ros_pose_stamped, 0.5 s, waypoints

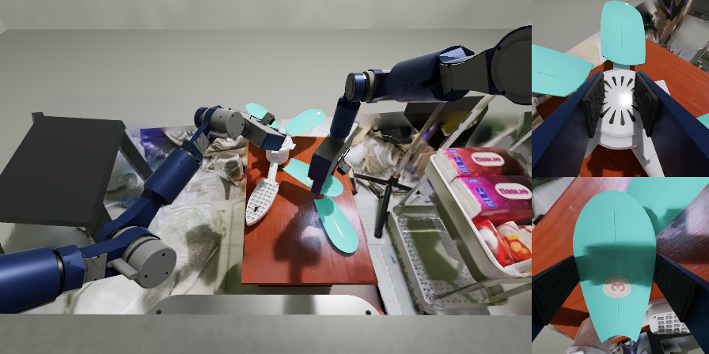R 567 -165 82, 7 0 -100, -82 58 -6, 73. L 728 -43 109, 55 -56 -62, -70 -71 2, 28. Base. Camera 120 -2 640, 63 0 -77, 0 -100 1
right_pose: {position: {x: 0.5665, y: -0.1654, z: 0.0817}, orientation: {x: -0.460, y: 0.887, z: -0.015, w: 0.031}}
right_gripper: {position: 0.0733}
left_pose: {position: {x: 0.7276, y: -0.0434, z: 0.1087}, orientation: {x: 0.835, y: -0.338, z: 0.399, w: 0.173}}
left_gripper: {position: 0.0282}
base: {forward: 0.0000, left: 0.0000, turn_left: 0.000}

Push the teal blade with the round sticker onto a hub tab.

right_pose: {position: {x: 0.6387, y: -0.2017, z: 0.1103}, orientation: {x: -0.520, y: 0.849, z: -0.074, w: 0.058}}
right_gripper: {position: 0.0698}
left_pose: {position: {x: 0.7251, y: -0.0418, z: 0.1039}, orientation: {x: 0.838, y: -0.346, z: 0.389, w: 0.166}}
left_gripper: {position: 0.0293}
base: {forward: 0.0000, left: 0.0000, turn_left: -0.001}
